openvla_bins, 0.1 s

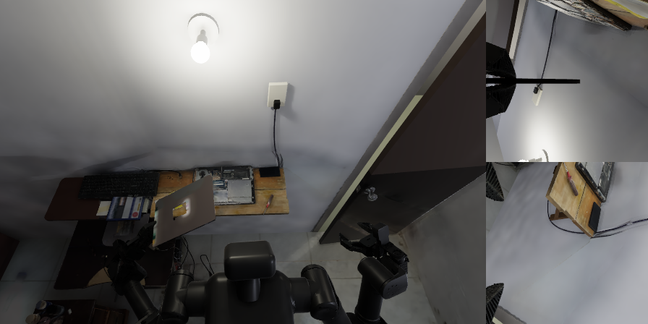R 448 282 1090, -35 -28 89, 90 -37 24, 95. L -383 271 1092, 62 -77 14, -49 -52 -70, 7. Camera 1206, -2 -56 -83

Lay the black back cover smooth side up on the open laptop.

128 128 128 128 128 128 255 126 126 131 127 118 130 0
